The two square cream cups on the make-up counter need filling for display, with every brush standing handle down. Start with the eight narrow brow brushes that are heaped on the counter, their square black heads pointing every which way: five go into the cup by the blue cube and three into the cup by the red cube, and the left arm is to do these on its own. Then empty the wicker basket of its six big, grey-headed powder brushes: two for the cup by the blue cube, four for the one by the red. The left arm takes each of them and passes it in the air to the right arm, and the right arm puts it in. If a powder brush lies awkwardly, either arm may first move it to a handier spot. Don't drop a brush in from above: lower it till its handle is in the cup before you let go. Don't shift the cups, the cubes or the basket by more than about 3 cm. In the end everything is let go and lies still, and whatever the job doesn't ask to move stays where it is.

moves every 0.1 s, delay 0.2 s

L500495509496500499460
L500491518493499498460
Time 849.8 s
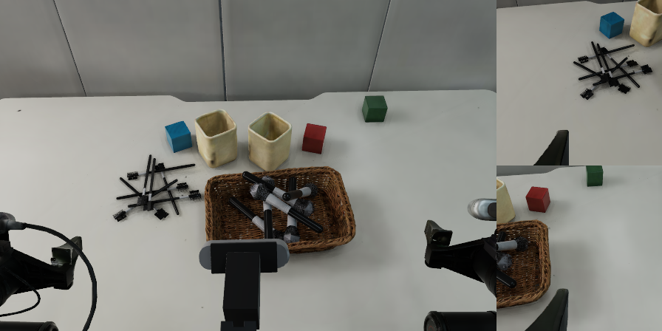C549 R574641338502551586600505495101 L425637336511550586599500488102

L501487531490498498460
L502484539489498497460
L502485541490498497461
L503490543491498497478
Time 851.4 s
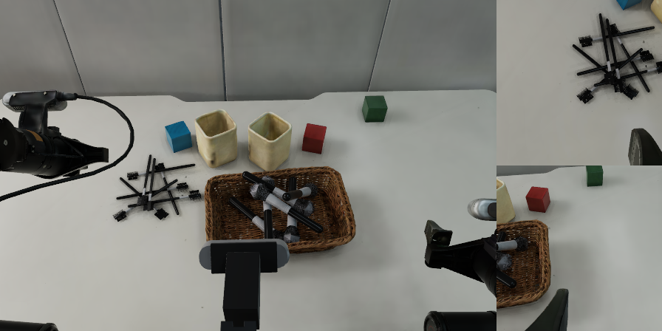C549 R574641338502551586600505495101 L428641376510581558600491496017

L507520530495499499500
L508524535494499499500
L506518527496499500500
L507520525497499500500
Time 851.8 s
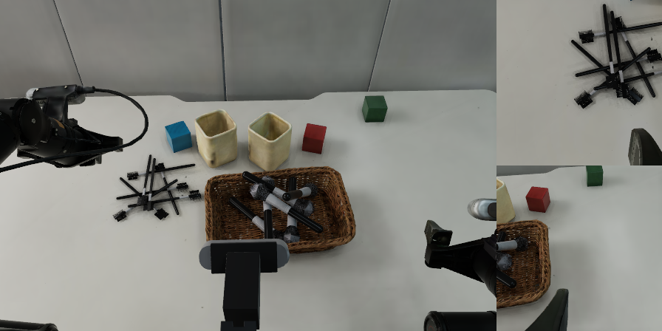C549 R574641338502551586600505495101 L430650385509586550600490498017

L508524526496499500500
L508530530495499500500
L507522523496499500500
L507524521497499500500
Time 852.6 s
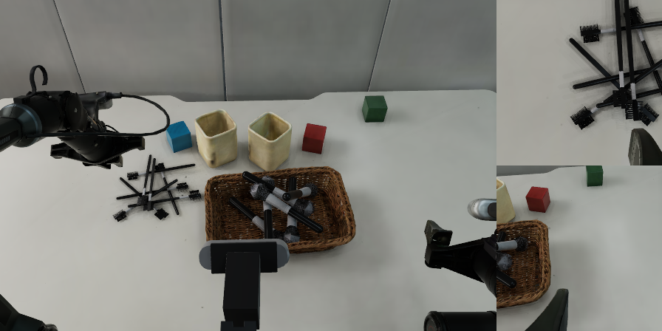C549 R574641338502551586600505495101 L433668399508592538600491502017

L507527516497499500500
L507529516497499501500
L507526514497499501500
L506516511
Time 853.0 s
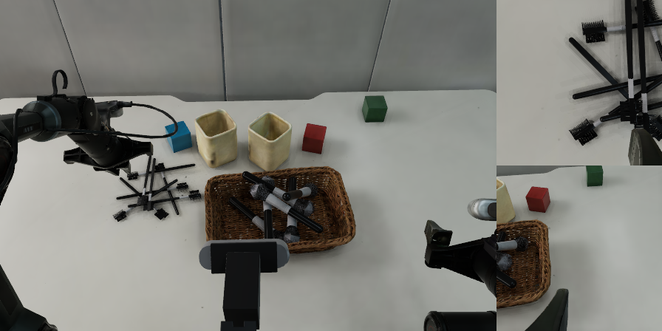C549 R574641338502551586600505495101 L434679403507594532600491504017

L505512509
L504511508500500500500
L504511508
L504510507499500500500
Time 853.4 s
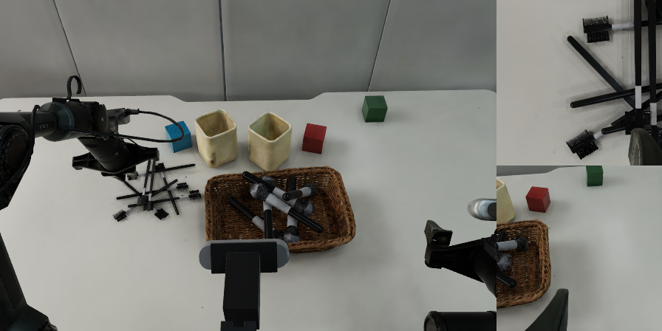C549 R574641338502551586600505495101 L435685405506596529600492505017

L504509506
L504508506
L504508506
L505507506500500500500
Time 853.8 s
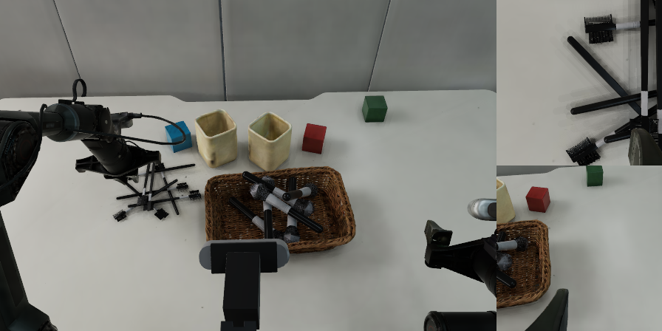C549 R574641338502551586600505495101 L435689406506596527600493505017

L505504506
L504502505
L503500503
L503500503
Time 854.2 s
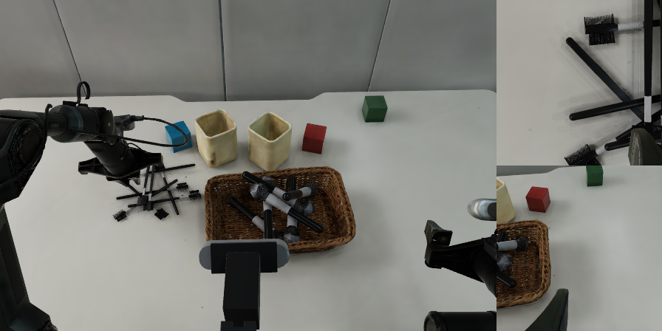C549 R574641338502551586600505495101 L436691407506596526600493506017

L503500503
L503500503
L503500502
L502500501
hold
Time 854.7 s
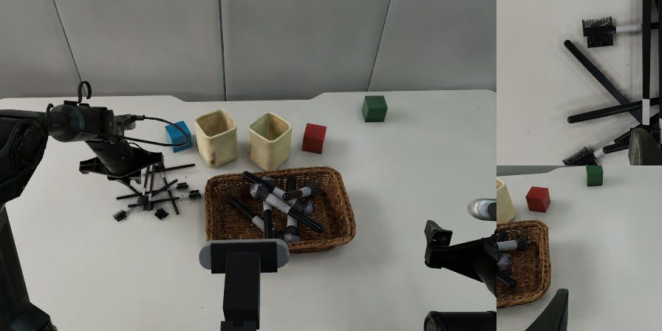C549 R574641338502551586600505495101 L436691407506596526600493506017

hold
hold
L501507503
L503514505
L504521506500501500500
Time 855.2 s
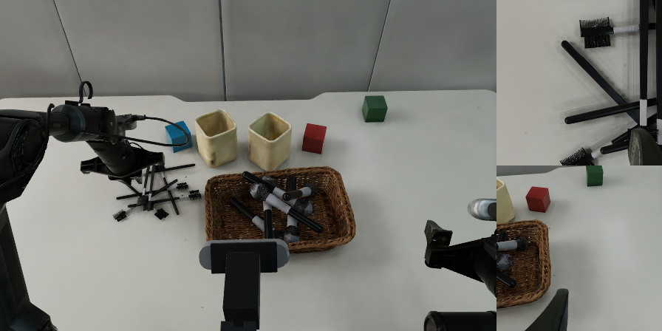C549 R574641338502551586600505495101 L436692408506596526600493505017

L504524506
L503523506
L503520506
L503514505
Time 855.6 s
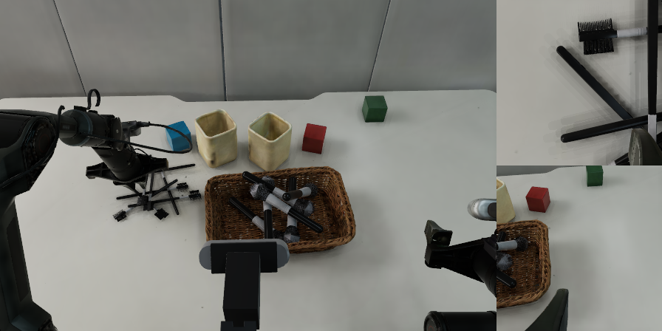C549 R574641338502551586600505495101 L437698409505596526600493505017

L502510504
L502505502
L501502501
hold
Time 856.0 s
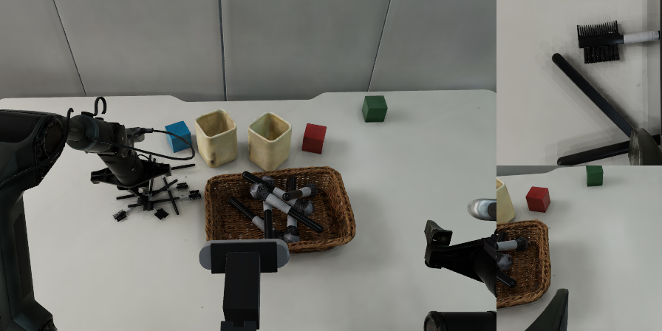C549 R574641338502551586600505495101 L438704410505596526600493505017

hold
hold
hold
hold
hold
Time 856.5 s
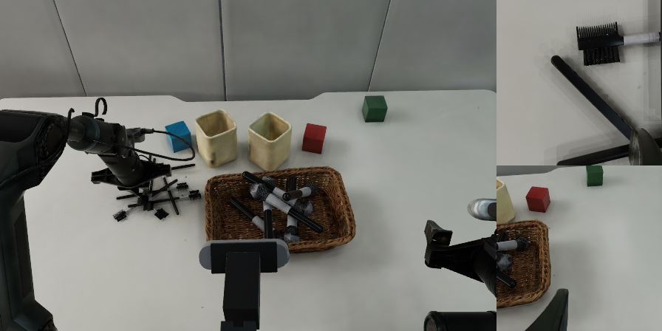C549 R574641338502551586600505495101 L438704411505596526600493505017

L500500500500500500484
L500500500500500500484
hold
hold
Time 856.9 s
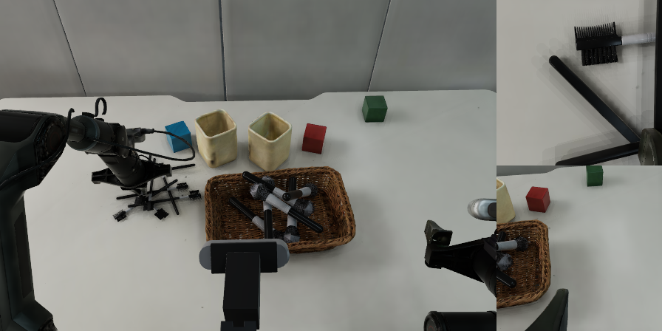C549 R574641338502551586600505495101 L438704411506596526600493505005

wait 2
L500495500
L500491500
L500483499
L500476498
L499465498
L499458498
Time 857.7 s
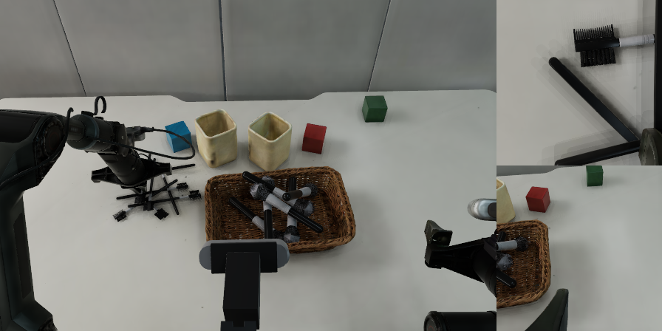C549 R574641338502551586600505495101 L438702411506596527600493504004

L499458497
L498460497
L498473497
L498485496
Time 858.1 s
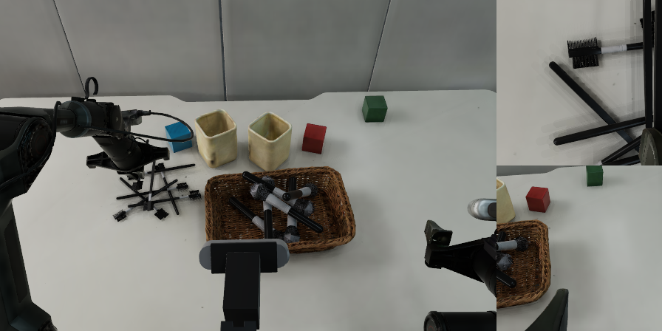C549 R574641338502551586600505495101 L439690411507596527600492504004

L498493496
L498496497
L498496497
L498496497
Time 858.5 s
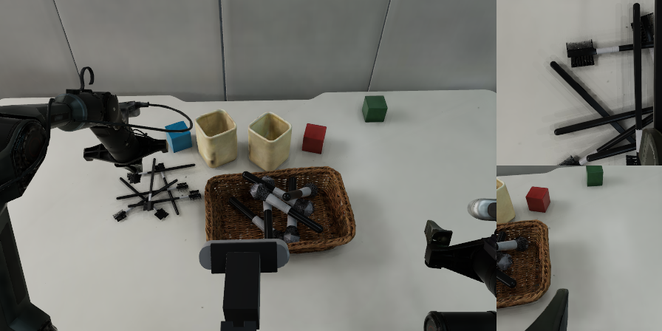C549 R574641338502551586600505495101 L439686411507596527600492504004

L499496498
L500497499
L500499499
hold
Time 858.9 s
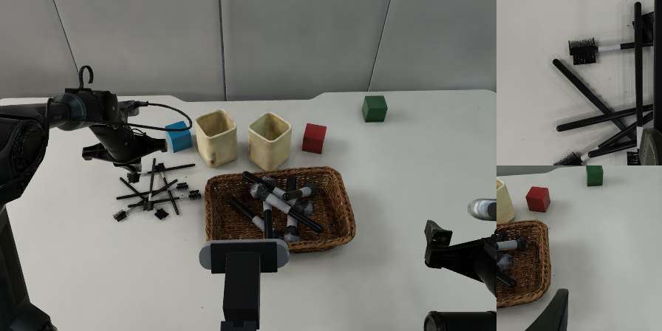C549 R574641338502551586600505495101 L438685411506596526600493505004

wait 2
L501499500500497498497
L503498501499494496497
L505497500498488493497
L507495500497483490497
L509494501496479488497
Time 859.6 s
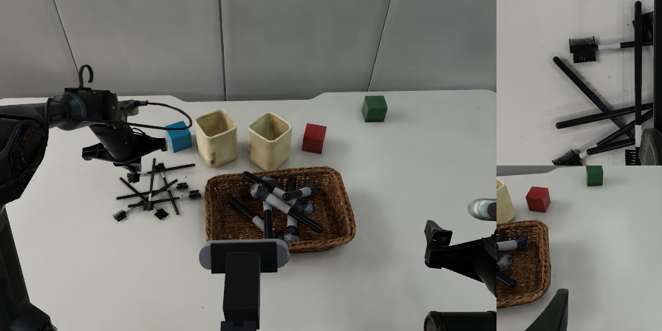C549 R574641338502551586600505495101 L438685411506596526599491507004

L509493501496478487497
L509492502496477487497
L509492502495477486497
L510491503495476486497
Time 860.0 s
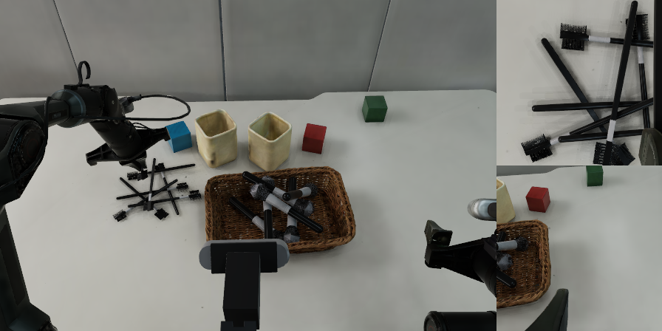C549 R574641338502551586600505495101 L441683411512596525594481528004

L510491503495477486497
L510491504495477486497
L510490504494477486497
L511489505494477485497
